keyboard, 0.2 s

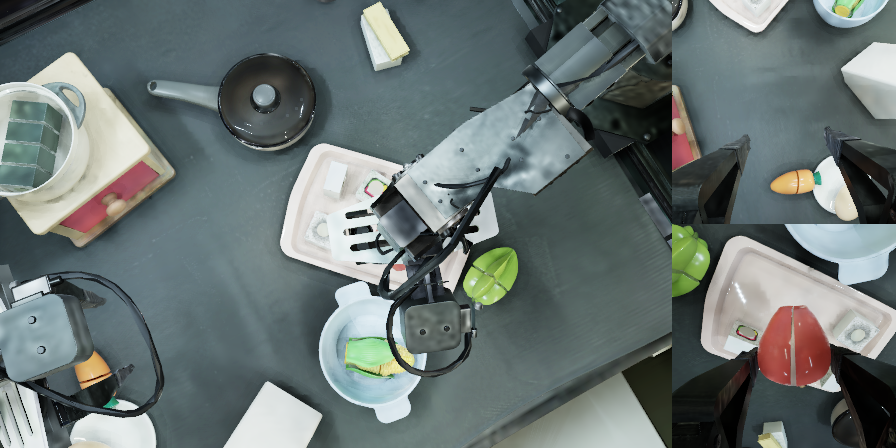R 69 623 98, 1 100 1, -99 2 -14, 51. L -207 544 -8, 49 84 22, 40 0 -91, 59. Camera 723, 0 98 17, 100 0 0

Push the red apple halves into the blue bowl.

R> a2 f2 s6 i1 q4 l1 x40
